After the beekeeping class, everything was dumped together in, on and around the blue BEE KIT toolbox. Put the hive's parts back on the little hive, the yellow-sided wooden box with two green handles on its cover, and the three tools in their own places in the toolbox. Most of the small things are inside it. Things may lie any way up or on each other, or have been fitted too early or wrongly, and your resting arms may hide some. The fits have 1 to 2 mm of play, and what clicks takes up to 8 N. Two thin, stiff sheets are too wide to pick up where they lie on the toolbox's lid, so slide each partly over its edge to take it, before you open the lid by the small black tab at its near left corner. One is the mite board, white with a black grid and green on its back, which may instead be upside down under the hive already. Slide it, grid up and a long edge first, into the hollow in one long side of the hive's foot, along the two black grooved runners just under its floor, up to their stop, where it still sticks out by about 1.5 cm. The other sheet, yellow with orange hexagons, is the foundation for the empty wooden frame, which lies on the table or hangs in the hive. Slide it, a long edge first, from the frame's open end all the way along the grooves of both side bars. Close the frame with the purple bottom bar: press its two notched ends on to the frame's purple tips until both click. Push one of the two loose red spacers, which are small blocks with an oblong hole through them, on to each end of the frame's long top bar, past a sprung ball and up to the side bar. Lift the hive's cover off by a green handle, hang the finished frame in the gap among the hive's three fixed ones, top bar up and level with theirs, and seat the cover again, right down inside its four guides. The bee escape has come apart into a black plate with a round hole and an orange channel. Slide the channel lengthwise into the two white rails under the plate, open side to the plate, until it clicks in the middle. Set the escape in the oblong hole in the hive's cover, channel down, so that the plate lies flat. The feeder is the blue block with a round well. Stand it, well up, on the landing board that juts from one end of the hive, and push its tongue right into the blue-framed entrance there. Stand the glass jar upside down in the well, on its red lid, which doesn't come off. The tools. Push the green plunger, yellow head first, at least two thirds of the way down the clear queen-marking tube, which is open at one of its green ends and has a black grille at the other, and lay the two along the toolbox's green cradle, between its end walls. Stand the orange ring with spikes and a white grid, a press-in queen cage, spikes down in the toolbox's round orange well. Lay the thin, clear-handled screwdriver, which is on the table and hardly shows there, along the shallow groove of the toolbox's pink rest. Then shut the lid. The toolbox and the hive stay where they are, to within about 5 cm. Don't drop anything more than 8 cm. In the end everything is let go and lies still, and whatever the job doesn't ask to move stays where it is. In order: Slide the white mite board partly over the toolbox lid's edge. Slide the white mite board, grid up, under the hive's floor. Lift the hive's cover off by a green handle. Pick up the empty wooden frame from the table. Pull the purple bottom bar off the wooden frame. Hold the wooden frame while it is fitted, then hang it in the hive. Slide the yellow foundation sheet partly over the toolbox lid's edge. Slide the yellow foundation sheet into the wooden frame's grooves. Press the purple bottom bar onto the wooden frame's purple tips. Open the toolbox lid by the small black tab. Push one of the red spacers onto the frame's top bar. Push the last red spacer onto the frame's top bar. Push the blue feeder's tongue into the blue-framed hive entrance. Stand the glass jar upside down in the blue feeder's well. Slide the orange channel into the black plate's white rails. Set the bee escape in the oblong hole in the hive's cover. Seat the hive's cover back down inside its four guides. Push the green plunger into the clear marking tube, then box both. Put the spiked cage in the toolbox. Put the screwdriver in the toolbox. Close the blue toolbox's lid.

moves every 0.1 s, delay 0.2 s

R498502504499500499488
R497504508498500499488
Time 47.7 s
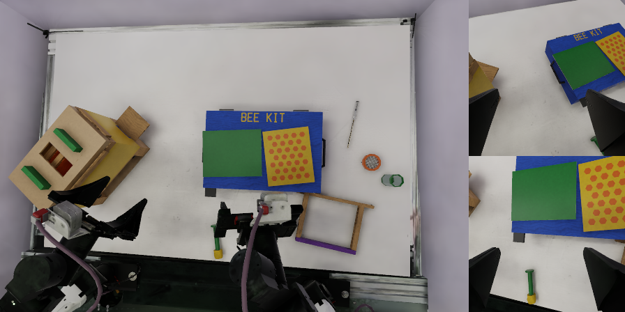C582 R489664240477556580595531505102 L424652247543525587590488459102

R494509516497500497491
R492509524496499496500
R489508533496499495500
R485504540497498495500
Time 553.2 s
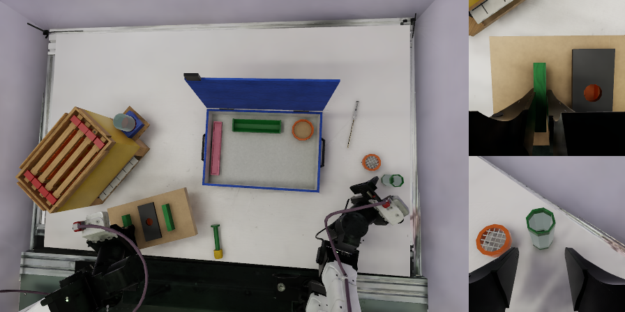C582 R576709246575527560562500422057 L405693220482572567596499527012

L502436510494503507490
L502436508493506506490
L503438509493509503490
L504440511492512500490
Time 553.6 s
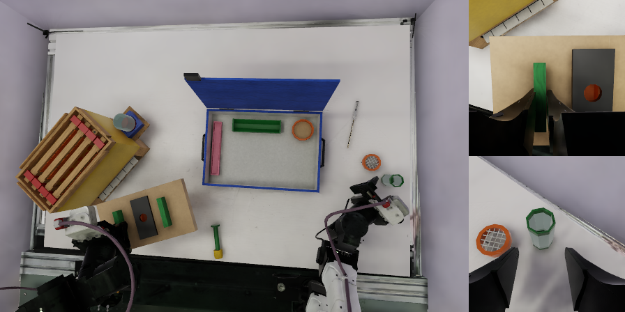C582 R576709246575527560562500422057 L410671226480571568596499529012

L501446516493512499490
L499451521494511498490
L491468524494506499490
L486481526495502500490
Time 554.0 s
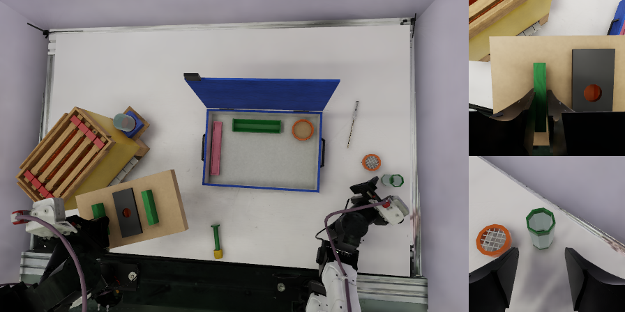C582 R576709246575527560562500422057 L411648233486571569597495526012

L488494520494501500490
L484502518495498501490
L480506518496495500490
L476508518497492499490
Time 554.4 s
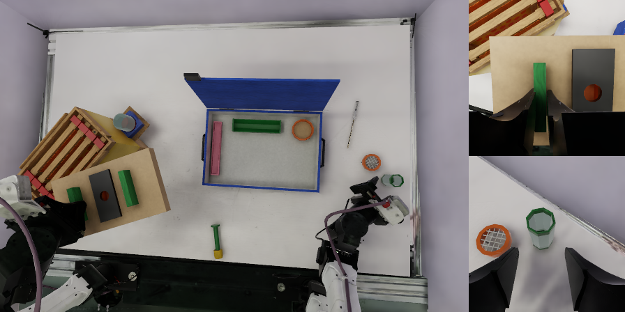C582 R576709246575527560562500422057 L404640241482572567595496531012

L472510519498489499490
L471513520499489499490
L472515520499488499490
L469516519499488500490
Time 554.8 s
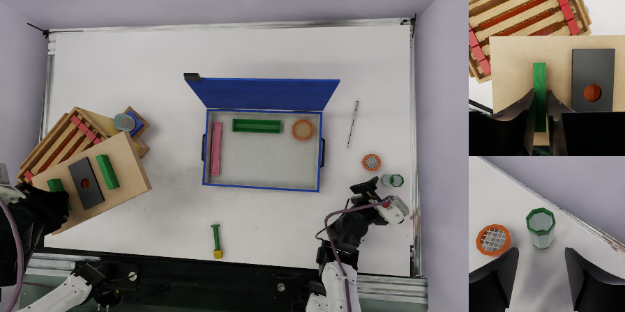C582 R576709246575527560562500422057 L393640245471572563590498544012

L467514518500487500490
L465515518500487500490
L465516515501488500490
L470516514501490501490
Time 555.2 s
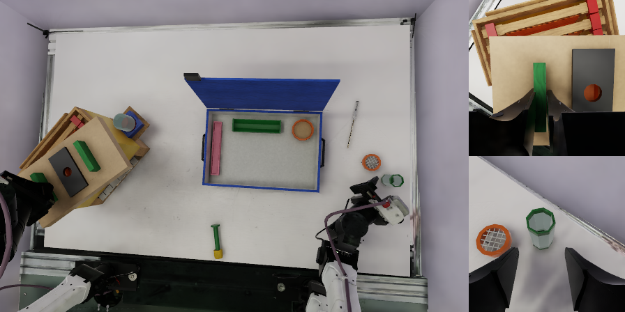C582 R576709246575527560562500422057 L381644248460573555581500559012

L476515513501492501490
L481511511502494501490
L487507511503496500490
L490509509503498500490
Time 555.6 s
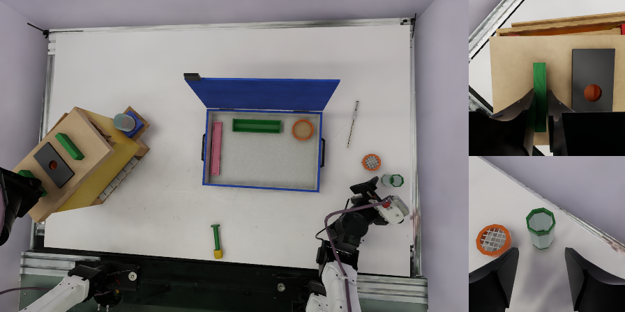C582 R576709246575527560562500422057 L371648250451573547572503570012

L493509508503499500490
L494510508
L494508507503500500490
L494506506504499500490
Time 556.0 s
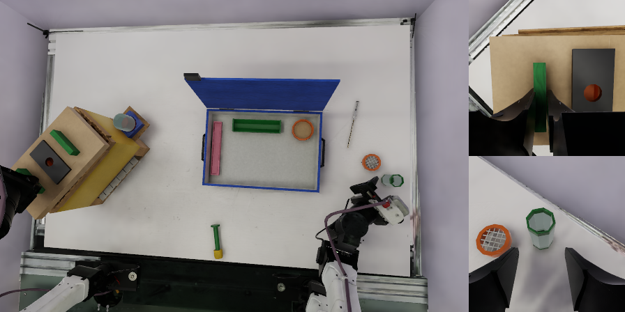C582 R576709246575527560562500422057 L367651251448573545568503573012

L494505506504499500490
L494506506503499500490
L496504506503500499490
L497502505504501499490
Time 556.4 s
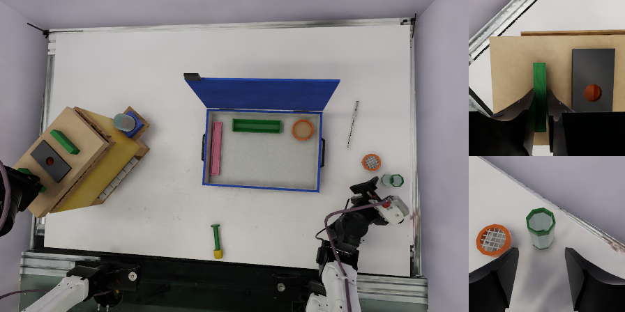C582 R576709246575527560562500422057 L365654251447573543567504575012

L499501505504501499490
L500500505503502499490
L501500505503502499490
L501500505503502499490
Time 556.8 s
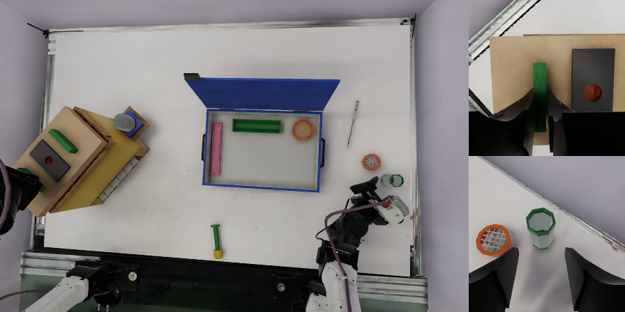C582 R576709246575527560562500422057 L364655251446573543565504576012

L501500504503502499490
L502500503
L502500502
L503501502
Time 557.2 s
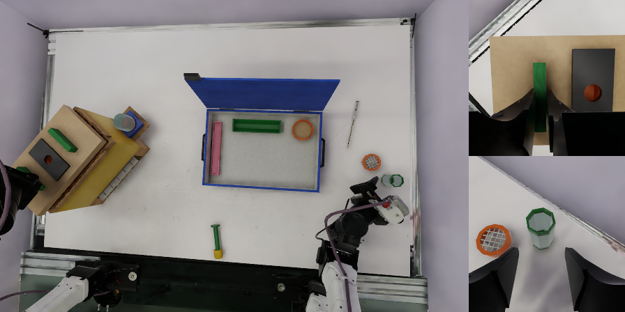C582 R576709246575527560562500422057 L364655252446572545566502575012

L503502501
L502502500
L502502500
hold
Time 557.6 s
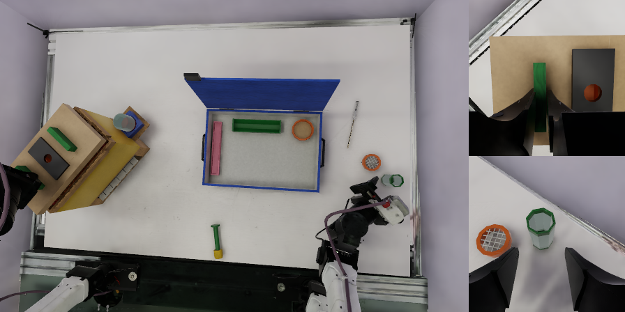C582 R576709246575527560562500422057 L364654253447571546567501575012

hold
hold
hold
L500503500
